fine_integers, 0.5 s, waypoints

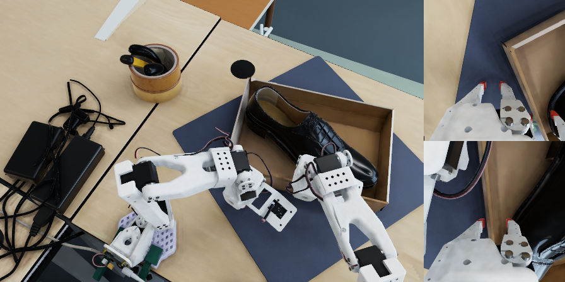R 195 -8 45, 19 13 -97, 97 16 21, 29. L 134 62 22, 11 -11 -99, 97 -20 13, 20. Camera -140 -5 695, 44 23 -87, 48 -88 1
19497,-775,4484,19695,23461,3380,2882,13395,6238,2164,23209,18770,268,2048

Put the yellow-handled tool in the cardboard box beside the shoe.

16321,-8030,9041,18963,22970,4669,2960,12396,13661,8620,21053,18495,1879,1971
